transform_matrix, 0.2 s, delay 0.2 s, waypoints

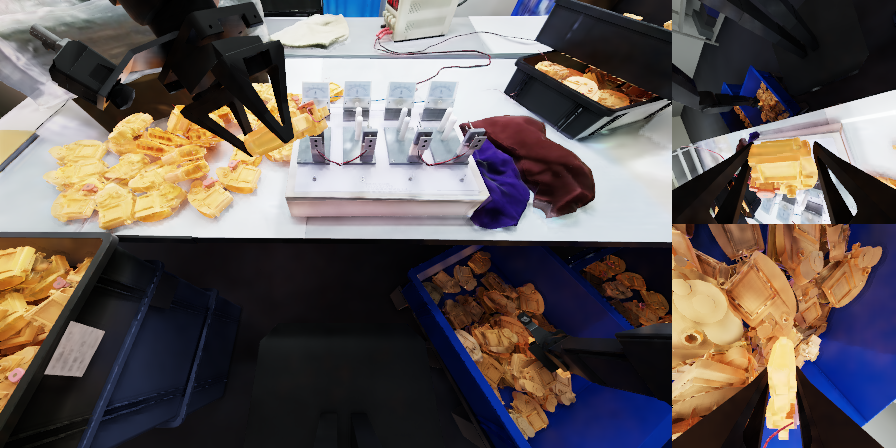R 221 -605 185, 9 -39 -91, 47 -79 39, 26. L 419 105 778, -37 -45 -81, 34 75 -57, 66. Base. Camera 219 27 935, 50 0 -86, 0 -100 0
right matrix: 0.877 0.472 0.090 0.221 0.466 -0.792 -0.395 -0.605 -0.115 0.388 -0.914 0.185; gripper: 0.026
left matrix: -0.868 0.336 -0.366 0.419 0.481 0.752 -0.450 0.105 0.124 -0.567 -0.815 0.778; gripper: 0.066
base: 0.000 0.000 0.000

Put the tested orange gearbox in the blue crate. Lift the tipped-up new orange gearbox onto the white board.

right matrix: 0.876 0.475 0.088 0.219 0.469 -0.793 -0.389 -0.605 -0.115 0.381 -0.917 0.184; gripper: 0.009
left matrix: -0.865 0.339 -0.369 0.419 0.485 0.751 -0.448 0.105 0.125 -0.567 -0.814 0.778; gripper: 0.048
base: 0.000 0.000 0.001
